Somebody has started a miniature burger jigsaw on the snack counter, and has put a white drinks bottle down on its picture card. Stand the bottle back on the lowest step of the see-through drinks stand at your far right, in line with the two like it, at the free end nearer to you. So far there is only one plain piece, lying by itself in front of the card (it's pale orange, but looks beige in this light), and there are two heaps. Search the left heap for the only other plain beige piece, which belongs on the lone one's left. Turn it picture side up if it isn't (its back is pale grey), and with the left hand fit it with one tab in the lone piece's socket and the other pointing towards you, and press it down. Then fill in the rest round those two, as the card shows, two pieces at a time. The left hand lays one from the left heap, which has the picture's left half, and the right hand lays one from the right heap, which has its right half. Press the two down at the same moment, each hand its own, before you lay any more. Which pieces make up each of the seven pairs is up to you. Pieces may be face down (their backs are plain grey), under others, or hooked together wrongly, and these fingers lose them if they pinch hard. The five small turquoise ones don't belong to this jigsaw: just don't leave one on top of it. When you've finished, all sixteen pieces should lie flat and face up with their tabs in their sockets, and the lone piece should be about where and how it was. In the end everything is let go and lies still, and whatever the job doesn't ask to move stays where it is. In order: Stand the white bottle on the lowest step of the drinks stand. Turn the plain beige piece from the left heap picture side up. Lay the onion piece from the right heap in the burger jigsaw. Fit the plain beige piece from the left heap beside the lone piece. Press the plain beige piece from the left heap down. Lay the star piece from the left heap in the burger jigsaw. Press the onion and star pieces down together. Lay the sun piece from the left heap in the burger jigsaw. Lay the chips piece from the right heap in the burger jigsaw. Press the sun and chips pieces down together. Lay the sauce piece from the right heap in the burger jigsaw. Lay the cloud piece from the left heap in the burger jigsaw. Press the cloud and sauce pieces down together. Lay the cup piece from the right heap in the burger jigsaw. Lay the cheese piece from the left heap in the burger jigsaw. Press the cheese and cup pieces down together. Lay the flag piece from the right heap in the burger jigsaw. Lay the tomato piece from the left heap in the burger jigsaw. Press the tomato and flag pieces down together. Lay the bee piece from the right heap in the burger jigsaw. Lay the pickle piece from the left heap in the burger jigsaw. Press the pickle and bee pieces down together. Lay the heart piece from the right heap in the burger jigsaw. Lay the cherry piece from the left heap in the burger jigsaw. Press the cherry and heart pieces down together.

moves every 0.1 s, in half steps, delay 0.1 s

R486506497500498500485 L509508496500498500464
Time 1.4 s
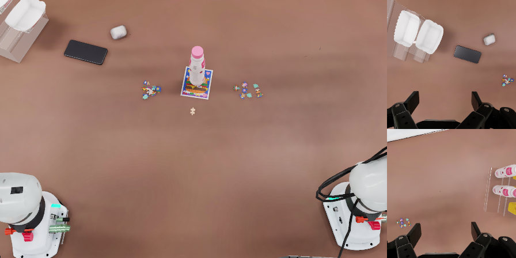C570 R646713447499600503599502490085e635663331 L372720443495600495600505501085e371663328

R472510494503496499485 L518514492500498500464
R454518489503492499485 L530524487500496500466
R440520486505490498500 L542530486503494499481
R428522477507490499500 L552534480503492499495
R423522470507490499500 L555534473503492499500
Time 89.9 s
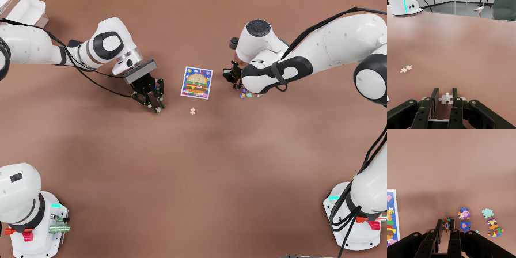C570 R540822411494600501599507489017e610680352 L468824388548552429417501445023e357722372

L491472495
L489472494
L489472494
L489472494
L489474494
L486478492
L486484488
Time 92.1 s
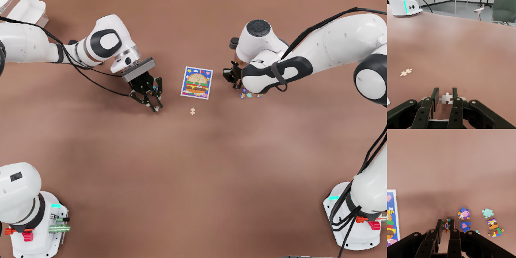C570 R540822411494600501599507489017e610680352 L467820387547552429418497443023e356718371

L496474503474468549500
L490478502470462561500
L487486500467458571500
L483492498463452578500
L481496497460448583500
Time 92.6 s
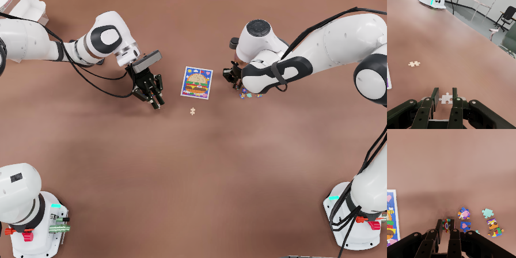C570 R540822411494600501599507489017e610680352 L469815388549551429442459430023e359714370

L480500496457444588500
L480500496454440591500
L479502498453436593500
L479504498452434594500
L479506498452434594500
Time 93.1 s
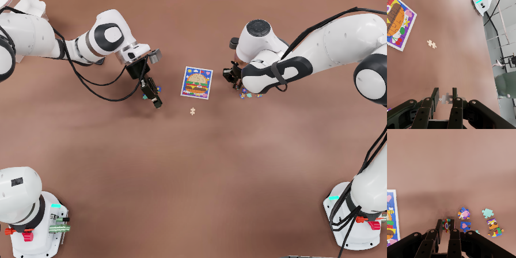C570 R540822411494600501599507489017e610680352 L468814387547553430504419441023e367705368

L479506498452432594500
L479506498453432593500
L479508498453432593500
L479508498455434589500
L480510499456434586500
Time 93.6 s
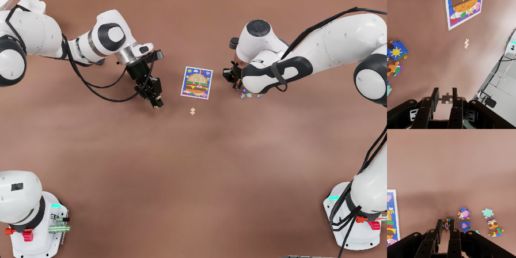C570 R540822411494600501599507489017e610680352 L468815387546556431569429488023e375699365

L480512499459438580500
L480514499462440575500
L480516499466446568500
L482518500469450563500
L482526500473458554500
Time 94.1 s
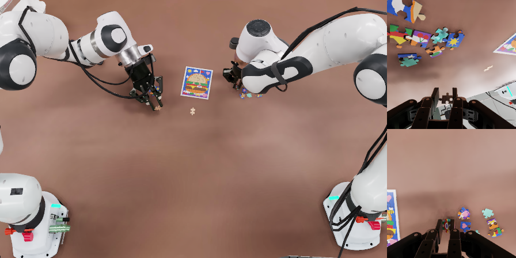C570 R540822411494600501599507489017e610680352 L467818387545558432589473536023e381697363

L484532500477462547500
L486530501487476532500
L489524503497486519500
L491522504502494510500
L493522505503496506500
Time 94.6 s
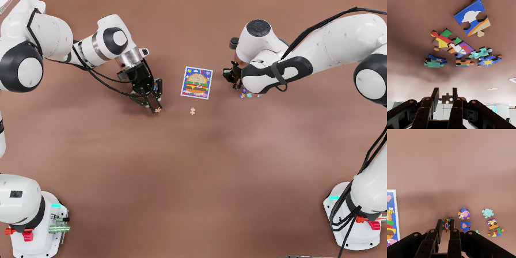C570 R540822411494600501599507489017e610680352 L466821386543559432585499553023e384697363

L492524507504498505500
L494526508505498503500
L494524506
L496524507
L496522507
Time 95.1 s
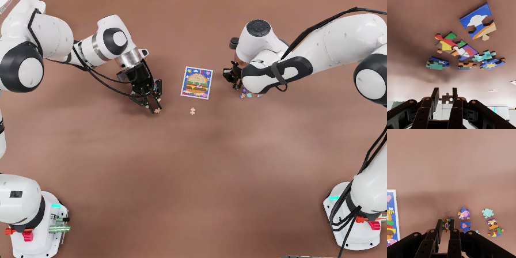C570 R540822411494600501599507489017e610680352 L465822386543559432584500554023e384697363

L496522507
L496522507
L496522507
L497518505
L498512504
L499504502
hold
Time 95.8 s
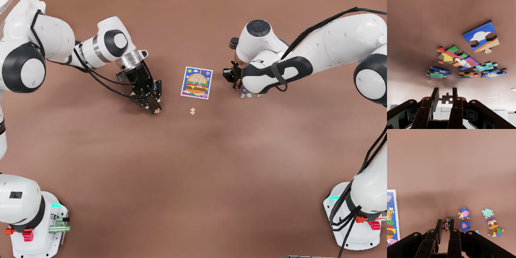C570 R540822411494600501599507489017e610680352 L465825387543561434584501555023e385698363

hold
L499500502501500498513
L499500502501500498513
L499500502500500500512
hold
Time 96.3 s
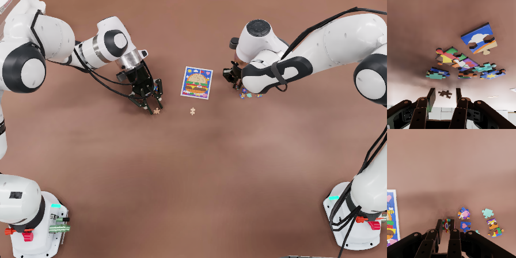C570 R540822411494600501599507489017e610680352 L465825387543561434584500555036e385698363

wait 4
L501488498
L500478500
L500478500
L500478500
L499470497515500510500
L499462497532500521500
L499460493553500537500
